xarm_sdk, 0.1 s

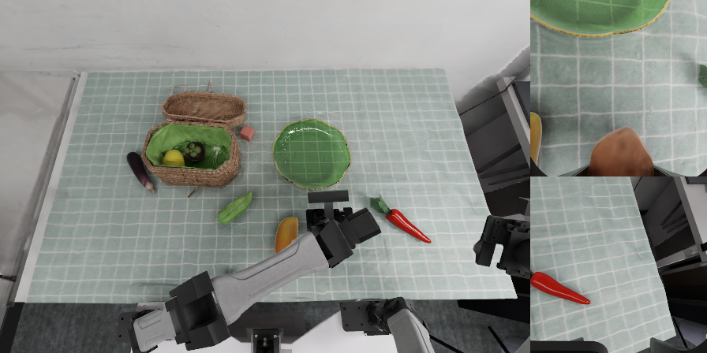R 145 -495 208, 45 -35 -82, -27 -93 25, 74. L 202 -180 58, 34 -22 -91, -4 -97 22, 60. Camera 149 0 755, 33 -1 -94, -4 -100 0
right.set_servo_cartesian([145.2, -495.0, 208.4, 163.3, -30.5, -7.2])
right.set_gripper_position(846)
left.set_servo_cartesian([202.4, -180.0, 57.5, 166.2, -19.8, 2.5])
left.set_gripper_position(684)

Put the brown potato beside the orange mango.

right.set_servo_cartesian([145.4, -495.0, 208.2, 163.3, -30.5, -7.2])
left.set_servo_cartesian([200.6, -173.8, 33.7, 169.3, -19.5, 1.8])
left.set_gripper_position(217)
